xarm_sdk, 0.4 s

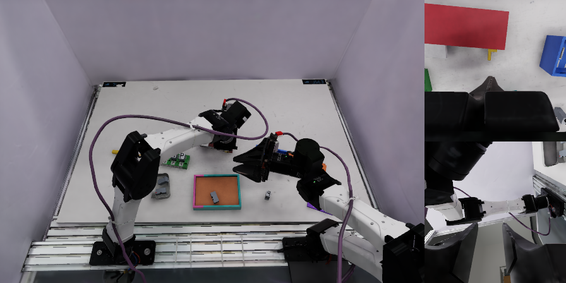R 187 -57 244, 33 94 -9, -27 0 -96, 36. L 339 -36 96, 50 -12 -86, -18 -98 3, 0. Camera -172 7 881, 56 1 -83, -2 -100 -2
right.set_servo_cartesian([187.4, -57.4, 244.1, -95.3, 14.5, -20.7])
right.set_gripper_position(361)
left.set_servo_cartesian([339.4, -35.9, 95.9, 178.1, -31.0, -9.4])
left.set_gripper_position(0)

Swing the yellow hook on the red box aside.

right.set_servo_cartesian([187.4, -57.4, 243.8, -95.3, 14.6, -20.7])
right.set_gripper_position(363)
left.set_servo_cartesian([351.9, -53.6, 78.3, 180.1, -35.1, -15.9])
